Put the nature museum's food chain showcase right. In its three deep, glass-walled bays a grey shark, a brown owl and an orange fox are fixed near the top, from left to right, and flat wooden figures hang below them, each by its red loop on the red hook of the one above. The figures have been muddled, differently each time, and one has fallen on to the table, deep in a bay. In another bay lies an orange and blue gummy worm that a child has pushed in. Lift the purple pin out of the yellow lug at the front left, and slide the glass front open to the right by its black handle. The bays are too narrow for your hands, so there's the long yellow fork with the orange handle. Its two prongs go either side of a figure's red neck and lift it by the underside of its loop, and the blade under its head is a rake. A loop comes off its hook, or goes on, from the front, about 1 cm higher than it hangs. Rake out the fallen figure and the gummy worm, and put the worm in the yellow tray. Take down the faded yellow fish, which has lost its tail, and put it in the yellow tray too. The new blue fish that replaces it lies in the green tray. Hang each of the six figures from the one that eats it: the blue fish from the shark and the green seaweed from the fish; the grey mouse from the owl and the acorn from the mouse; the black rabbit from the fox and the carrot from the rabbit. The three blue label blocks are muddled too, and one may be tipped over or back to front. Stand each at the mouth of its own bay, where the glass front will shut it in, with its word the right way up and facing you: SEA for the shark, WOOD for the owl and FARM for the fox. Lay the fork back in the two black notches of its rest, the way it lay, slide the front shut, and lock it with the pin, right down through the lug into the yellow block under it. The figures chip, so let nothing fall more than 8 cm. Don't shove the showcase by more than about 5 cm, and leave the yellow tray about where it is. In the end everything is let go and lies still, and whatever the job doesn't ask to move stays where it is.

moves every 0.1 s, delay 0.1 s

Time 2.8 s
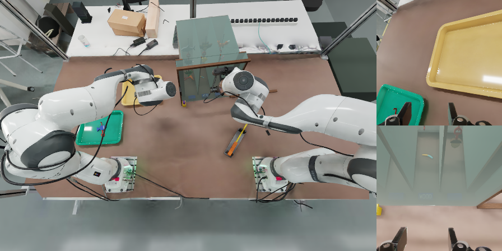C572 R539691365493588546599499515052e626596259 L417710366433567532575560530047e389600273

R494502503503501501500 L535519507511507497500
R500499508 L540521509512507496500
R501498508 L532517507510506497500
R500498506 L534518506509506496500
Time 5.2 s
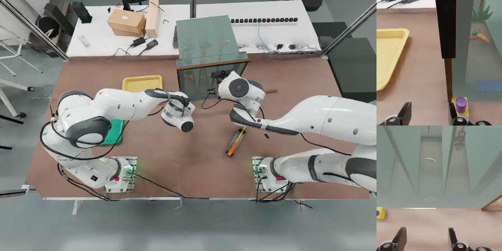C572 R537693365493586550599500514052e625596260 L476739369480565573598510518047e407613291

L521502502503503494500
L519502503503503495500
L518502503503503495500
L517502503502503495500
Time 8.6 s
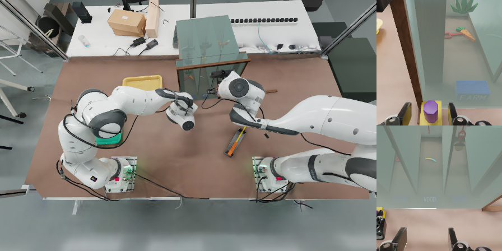C572 R536693365493586550599500514052e625596260 L485753378489564576599500514047e414624301

hold
hold
hold
hold
L501499500500501500460
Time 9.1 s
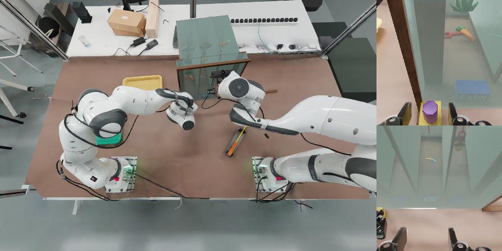C572 R536693365493586550599500514052e625596260 L485753378489564576599500514047e414625301

L501500500500501500460
L500500500500501500460
L499500500500500500471
L499500500500500500482
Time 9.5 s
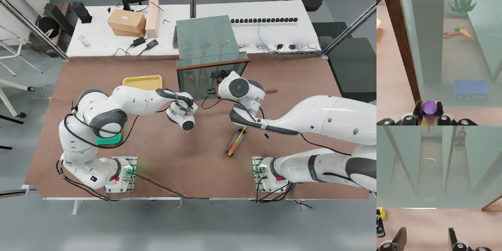C572 R536693365493586550599500514052e625596260 L486753378489564576599500514017e414625301

L499500500500500500483
L499500500500500500482
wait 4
L499498500
L499495499
L499492499
L499489499501501500490
L499485499
L499482499
L499482499
L499482499
L499483499
L499483499
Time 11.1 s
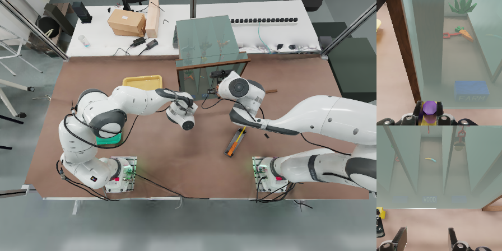C572 R537693365493586550599500514052e625596260 L486752378489564576599500514017e414624301

L499485499
L499489499
L499494499
L498498499
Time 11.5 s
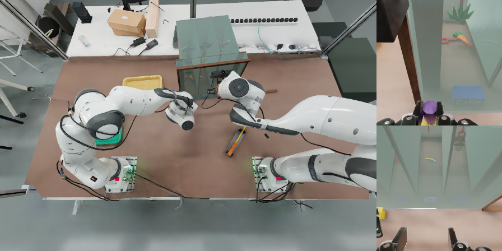C572 R537693365493586550599500514052e625596260 L486748378491563577599499513017e413622300

L496502499
L495505498
L495506498
L496506498
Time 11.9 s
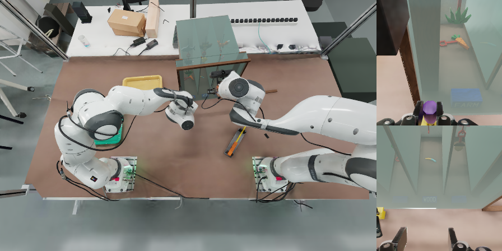C572 R537693365493586550599500514052e625596260 L486747379491562578599500512017e412622299

L497505498
L498504498
L499503499
L499503499
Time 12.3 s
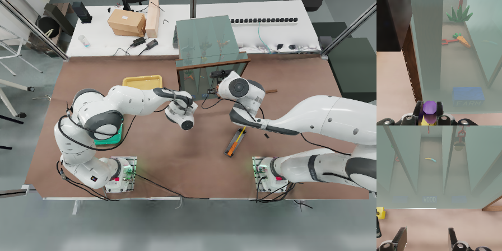C572 R537693365493586550599500514052e625596260 L486748378491563577599500512017e412622299

L499503500
L499503500
L499503500
L499503500
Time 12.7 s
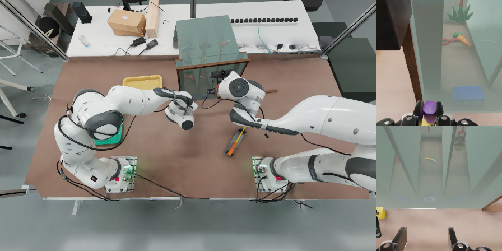C572 R536693365493586550599500514052e625596260 L486748378490563577599500512017e412621299

L500503500
L500502500
L500502500
L500502500
L500502500
L500500500501500500490
L500498500
L500494500
L500490500502500499490
L496481493503500499490
L492472487504501499490
L483469476504500499490
L475467466504500499490
L470468463504499498490
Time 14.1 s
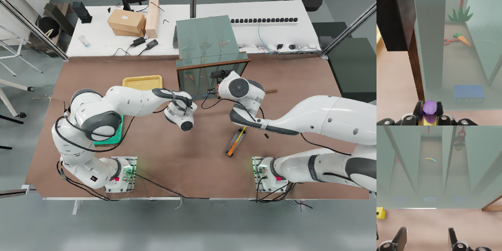C572 R536693365493586550599500514052e625596260 L484746375491563577599500512017e411619297

L463468479504497498490
L458469497504494498490
L459472518503492498490
L462477531503491497490
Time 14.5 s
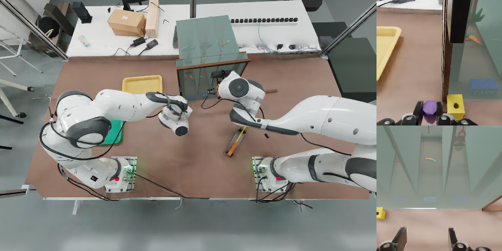C572 R536693365493586550599500514052e625596260 L475742369488563577599501515017e406613291

L466481538502492497490
L479485528502495497490
L483485529501495498490
L485483532502495498490
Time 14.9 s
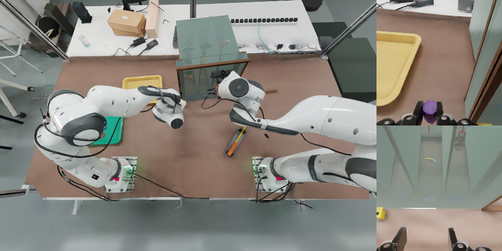C572 R536693365493586550599500514052e625596260 L463740378481563575597501524017e402611292

L483482538502494498490
L489484531502496498490
L486487532501496498490
L484489534501495498490
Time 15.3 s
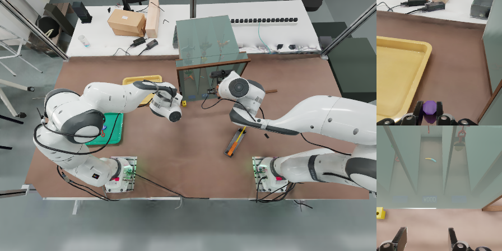C572 R536693365493586550599500514052e625596260 L456738386476563574595501530017e400611294

L480489538501494498490
R497500500 L476490540501494498490
R494501500 L474492540501493498490
R492501500501500500500 L474493538501493498490
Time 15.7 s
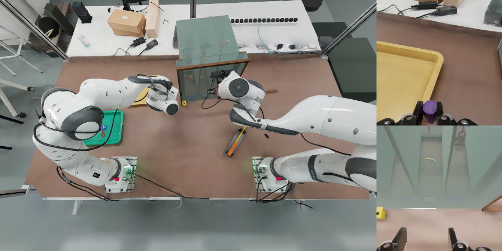C572 R536693365493586550599500514052e625596260 L447736395470563572593501537017e398612296

R485503501502500500500 L473494536501493498490
R479505500503500501500 L471494534501493498490
R475507499503501501500 L471493532501493499490
R467509498504501502500 L468493530501493499490
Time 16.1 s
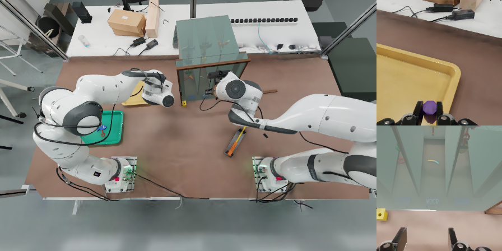C572 R533693366493585552599499516052e624597263 L435736403464563569589501546017e395613299

R460510499505501502500 L467492528501493498490
R456510499505501502500 L465493527502494498490
R452511499505501502500 L465493525502494498490
R449511499505501502500 L464493524502494499490
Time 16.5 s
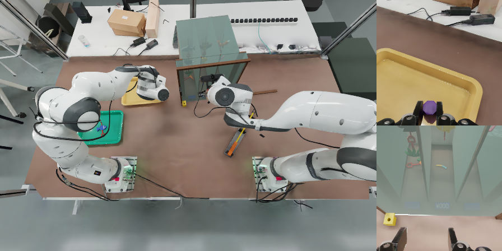C572 R521696365492582557599498516052e619599271 L420736410457564564584501554017e392613301

R447512500505501503500 L465492523502494499490
R457510499504501503500 L476492519502495499490
R457510499504501503500 L476492520502495498490
R455509499505501502500 L473492521502495499490
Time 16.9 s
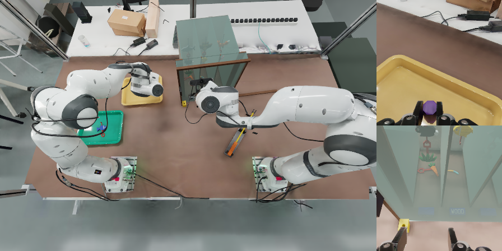C572 R510699365492578561599498515052e614602279 L410736413453563561580502560017e389613302

R452509498505501502500 L469493522502495499490
R458508497504500502500 L474493520502496499490
R461508498503500503500 L486494517502498498490
R467506499503500503500 L498493513
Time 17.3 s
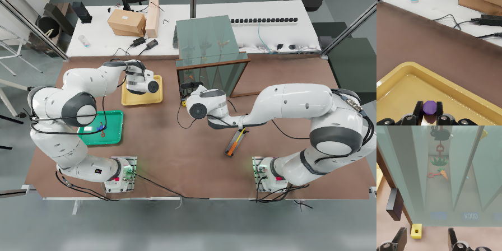C572 R497702365492575566599498515052e606607286 L399736417449564558576502565017e387614303

R471504500503501503500 L505492511
R474503499503501502500 L507492510
R477502498502500502500 L507492510
R481502498 L507492510
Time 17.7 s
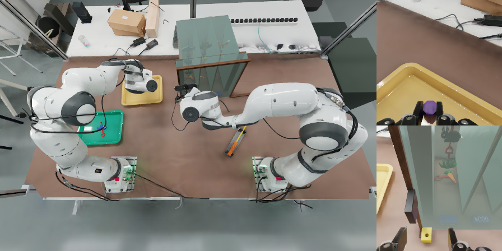C572 R491704365491573568599498515052e602610290 L398736417449564558576501565017e387614303

R484501498502500502500 L506493509
R486500498502500502500 L504495506
R486500497 L502498503
R486500497
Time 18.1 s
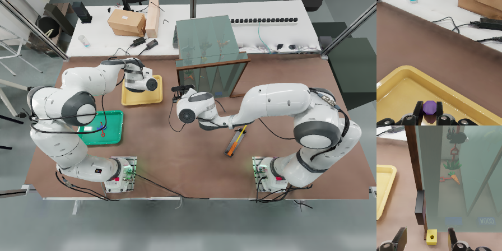C572 R487704365491572569599498515052e599613291 L400734419450564559576499565017e387614303

R488500497501500502500
R490499497
R493499497
R495499497
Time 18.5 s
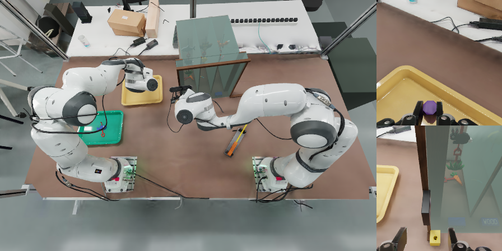C572 R485705365491571570599498515052e598614292 L400735419450563559576500565017e387614303

R496498497
R496498497
R496498496
R497499497
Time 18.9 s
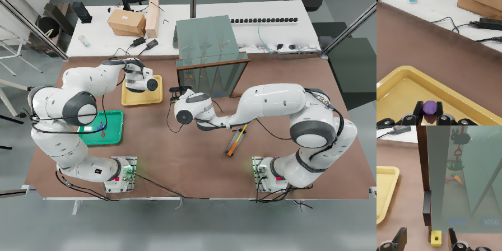C572 R484705365491571570599499514052e597614292 L400734419450563559576500565017e387614303

R498499498
hold
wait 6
R500502502
R499504504
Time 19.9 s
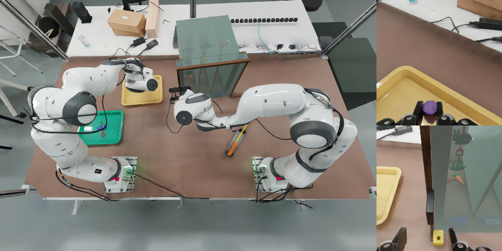C572 R483704364490571570599499515052e597614292 L400734419450563559576500565017e387614303

R497508509
R495512515500499501500
R494517523
R493521529499498500500
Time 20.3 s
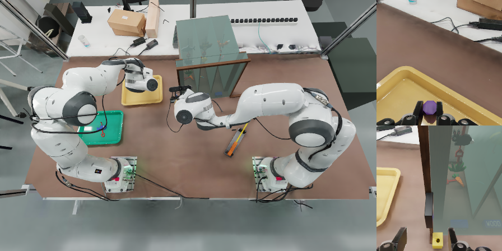C572 R483706367490570570599499515052e597615294 L400734419450563559576500564017e387614303

R493523530
R493523529
R494518521499498500472
R496513515500498500472
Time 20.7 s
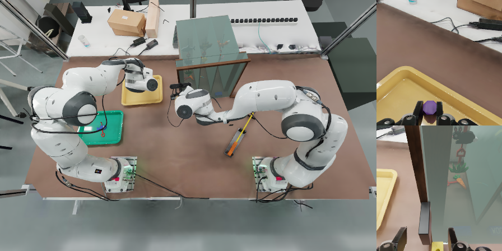C572 R483713376490571570599501514050e595620299 L400734419450563559576499565017e387614303

R500504508500498500474
R503497504501499500490
R513495503
R522495503
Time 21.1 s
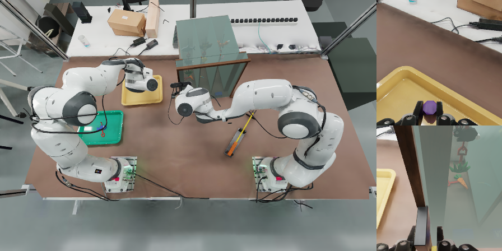C572 R483714378489571570599501515023e595621300 L400734419450563559576499565017e387614303

R537496504
R552496505
R560495505
R568495506502502497500
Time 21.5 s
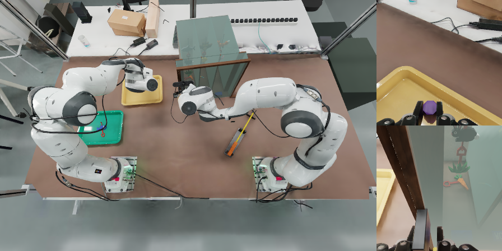C572 R486715379486571569599503517024e597620300 L400734419450563559576499565017e387614303

R571495505502502497500
R571495505502502498500
R572495504502502498500
R573495504501502498500
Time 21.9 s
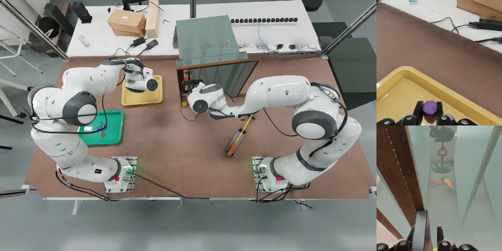C572 R500715382486571569599503517024e604614297 L400734419450563559576499565017e387614303

R572495504501502498500
R572495503501502498500
R572495503502502498500
R571495503502503498500
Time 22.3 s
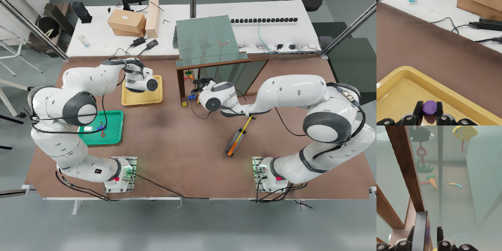C572 R514715384486571569598502518024e611608293 L400734419450563559576499565017e387614303

R571495502501503498500
R571494502501503498500
R570494501501503499500
R570494501501503499500
